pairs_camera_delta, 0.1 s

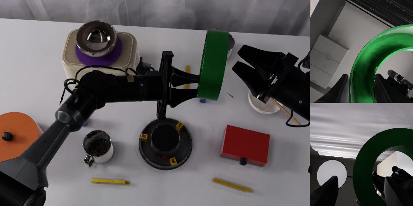R 169 -81 618, -78 -57 26, 5 36 93, 55. L 89 -38 724, 98 -4 20, 8 -83 -56, 29. Camera 981, 0 -44 -90

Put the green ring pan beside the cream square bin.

R: position x=+2 y=+5 z=-1 rotation rx=-0.3 ry=-0.6 rz=-0.5 grip=+1 | L: position x=-29 y=+13 z=-26 rotation rx=+3.9 ry=-2.6 rz=-0.3 grip=-29
